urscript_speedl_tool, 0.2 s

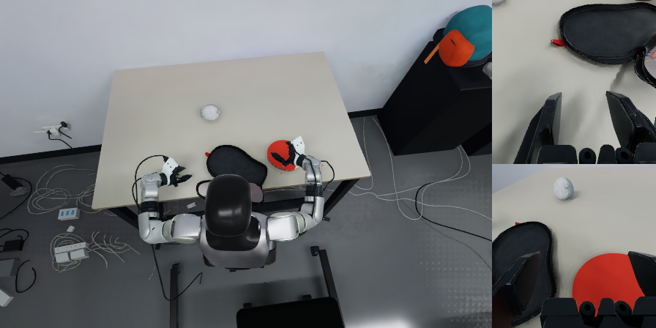R 140 939 564, -66 33 67, 74 17 65, 86. L -254 996 480, 66 54 53, 66 -7 -75, 44. Camera 1052, 0 89 46, 100 0 0

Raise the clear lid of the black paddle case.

speedl(in_tool([-0.052, 0.124, -0.142, -0.28, -0.62, -0.02]), a=5) # right
rq_move(0) # right
speedl(in_tool([0.033, 0.058, -0.126, -0.21, 0.01, 1.06]), a=5) # left
rq_move(143) # left
